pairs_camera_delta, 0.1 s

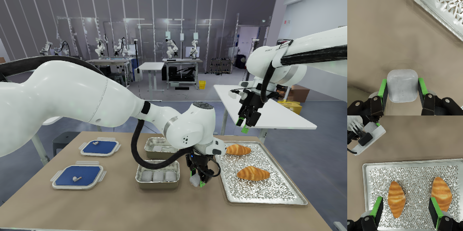R 303 58 685, -31 90 31, 9 -29 95, 76. L 102 271 646, 2 89 45, 56 36 -75, 48. Camera 575, 1 -90 -44

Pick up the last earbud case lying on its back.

R: position x=-63 y=-10 z=-7 rotation rx=-6.6 ry=-2.4 rz=+12.8 grip=-1 | L: position x=-33 y=-50 z=-22 rotation rx=+1.0 ry=+8.4 rz=-2.2 grip=-39
